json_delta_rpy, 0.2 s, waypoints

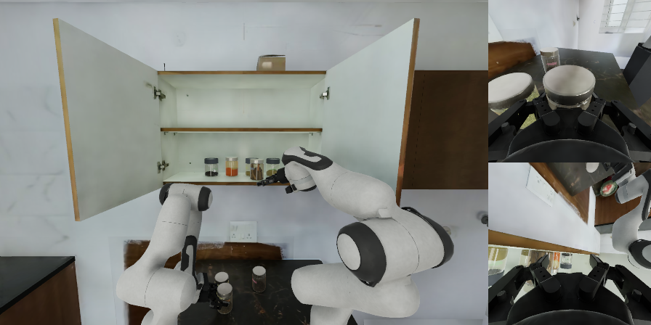R 401 -107 686, 59 72 -37, -79 61 -8, 85. L 342 88 89, 27 -87 -42, -96 -28 -4, 78. Camera -577 21 919, 99 -3 -14, -3 -100 0

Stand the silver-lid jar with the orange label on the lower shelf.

{"right": {"position": {"x": -30.2, "y": 8.1, "z": -50.8}, "rotation": {"roll": 0.7, "pitch": -1.7, "yaw": 4.6}}, "left": {"position": {"x": -8.2, "y": -4.4, "z": 119.2}, "rotation": {"roll": -0.6, "pitch": 2.0, "yaw": -5.5}, "grip": 0.60}}
